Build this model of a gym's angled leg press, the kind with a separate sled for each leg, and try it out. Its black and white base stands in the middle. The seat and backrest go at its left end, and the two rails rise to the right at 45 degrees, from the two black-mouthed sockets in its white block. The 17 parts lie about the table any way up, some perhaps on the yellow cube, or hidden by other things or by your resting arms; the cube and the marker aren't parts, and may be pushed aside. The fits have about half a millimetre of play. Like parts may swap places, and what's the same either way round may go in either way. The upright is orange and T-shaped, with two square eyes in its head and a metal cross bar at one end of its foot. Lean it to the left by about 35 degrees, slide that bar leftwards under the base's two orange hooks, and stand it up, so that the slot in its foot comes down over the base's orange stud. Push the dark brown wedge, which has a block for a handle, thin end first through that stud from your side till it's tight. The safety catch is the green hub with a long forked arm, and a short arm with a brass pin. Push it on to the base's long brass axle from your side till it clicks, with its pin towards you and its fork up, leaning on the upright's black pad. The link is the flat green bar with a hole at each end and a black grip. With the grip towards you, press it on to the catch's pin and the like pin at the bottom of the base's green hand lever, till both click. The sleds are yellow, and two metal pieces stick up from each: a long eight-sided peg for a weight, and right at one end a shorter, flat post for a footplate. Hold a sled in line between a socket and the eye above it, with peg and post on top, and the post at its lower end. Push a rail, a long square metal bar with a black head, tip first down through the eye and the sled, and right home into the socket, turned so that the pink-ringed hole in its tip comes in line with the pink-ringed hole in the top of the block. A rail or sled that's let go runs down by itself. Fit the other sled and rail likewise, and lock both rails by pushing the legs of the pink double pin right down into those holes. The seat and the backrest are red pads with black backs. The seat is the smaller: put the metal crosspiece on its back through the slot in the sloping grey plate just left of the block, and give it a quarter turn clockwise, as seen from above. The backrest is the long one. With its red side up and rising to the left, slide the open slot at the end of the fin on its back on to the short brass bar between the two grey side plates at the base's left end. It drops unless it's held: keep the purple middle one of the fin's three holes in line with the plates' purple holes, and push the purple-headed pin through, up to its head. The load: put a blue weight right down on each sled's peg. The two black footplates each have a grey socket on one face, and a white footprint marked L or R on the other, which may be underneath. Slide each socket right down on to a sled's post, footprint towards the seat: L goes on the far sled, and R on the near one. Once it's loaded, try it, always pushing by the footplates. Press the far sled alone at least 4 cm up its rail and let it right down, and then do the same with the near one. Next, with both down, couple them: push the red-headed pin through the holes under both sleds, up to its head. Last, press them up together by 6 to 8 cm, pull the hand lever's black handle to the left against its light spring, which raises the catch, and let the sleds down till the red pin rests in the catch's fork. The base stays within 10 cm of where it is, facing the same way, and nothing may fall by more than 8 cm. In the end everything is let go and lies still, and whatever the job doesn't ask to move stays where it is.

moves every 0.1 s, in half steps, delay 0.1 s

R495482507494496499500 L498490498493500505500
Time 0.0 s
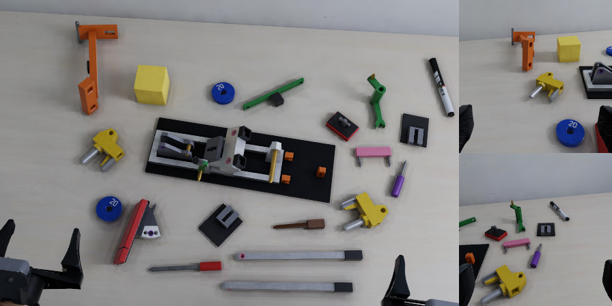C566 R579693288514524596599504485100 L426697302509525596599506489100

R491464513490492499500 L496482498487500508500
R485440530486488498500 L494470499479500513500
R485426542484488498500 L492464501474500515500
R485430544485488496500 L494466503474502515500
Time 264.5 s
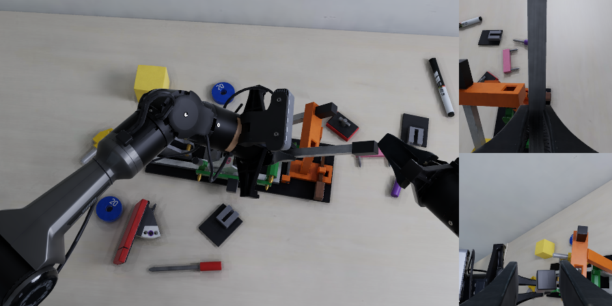C566 R555653320449530581561578510032 L524677327573568507491519402012

R487510489494494503500 L501484508
R486510488494494503500 L501484506
R489508489496494502500 L500484504
R491504493 L500484504
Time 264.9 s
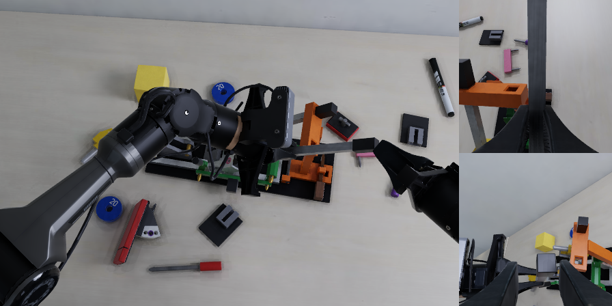C566 R553655318447531579561579510032 L524677327573568507492518402012

R496502496 L500484504
L500484504
L502484504
L500486502
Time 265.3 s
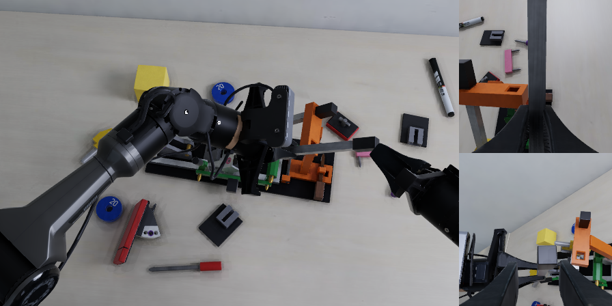C566 R552655317445532578560579510032 L524677328573568507492518402012

L500492500
L500494500
L500496500
L500496500
L500496500
L500494500
L500496500
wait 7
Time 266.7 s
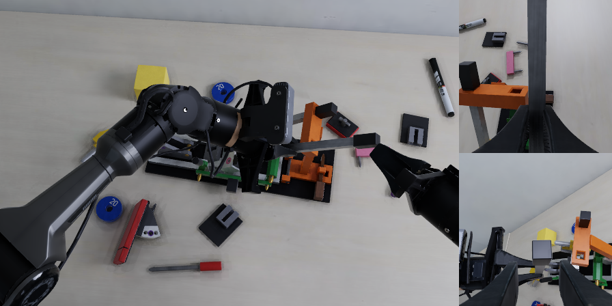C566 R552655317445532577560579510032 L524675328574567507493518402012

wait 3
R493506511
R486512522500502500500
R486512522
R491510525
R493510525
R494510521
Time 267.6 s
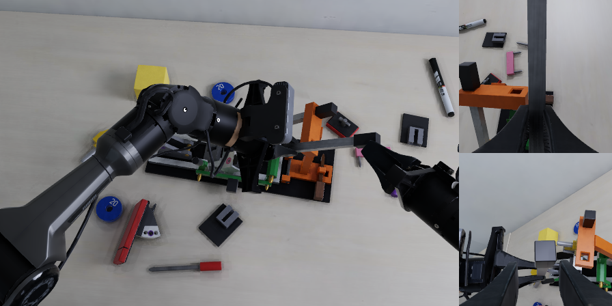C566 R550656319445532577560579510032 L524675328574567507493518402012

R494510521
R492508519
R494508519
R494506521
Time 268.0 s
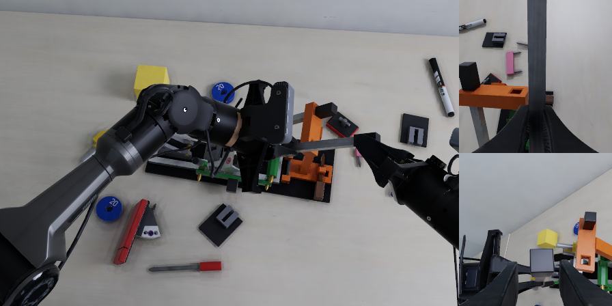C566 R548657322445532577560580510032 L524675328574567507493518402012

R492506521
R492506521
R496502517
R499500512
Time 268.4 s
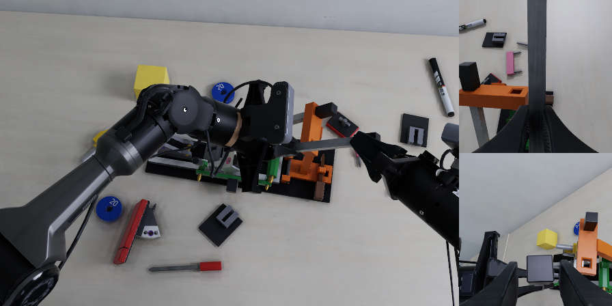C566 R547659324445532577560580509032 L524675328574567507493518402012

R501498508504502498467
R501498508504500498467
R501498508502500498482
R501498506502500498484
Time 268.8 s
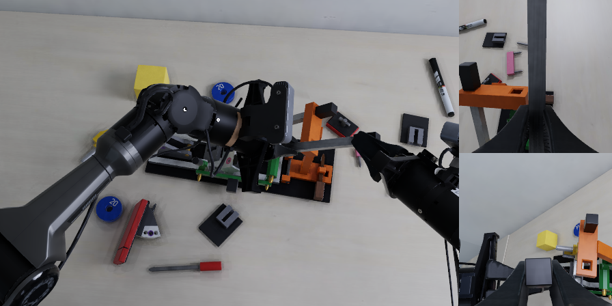C566 R547659324445532577560580509017 L524675328574567507493518402012

R499498506502500498484
R499498506502500498484
R501498506
R501498506
R501498506
R501498506
R501498506
R501498506
R499498506
R499498506
R501498506
R501498506
R501498506
R501498506
R501498506
R501498506
R499498506
R501498506
R501498506
R501498506
R501498506
R501498506
R501498506
R501498506
R502498504
R502498504
R502498502
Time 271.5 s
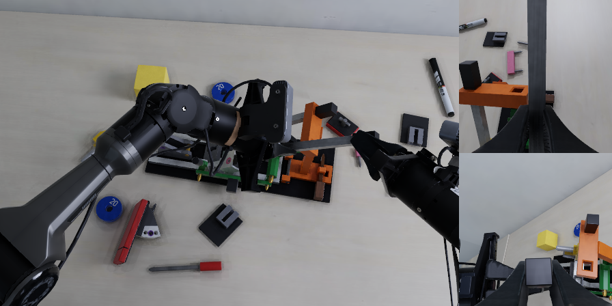C566 R547659324445532577560580509017 L524675328574567507493518402012

hold
L500498500500500500514
R502498502 L500500500500500500513
L500498500500500500510
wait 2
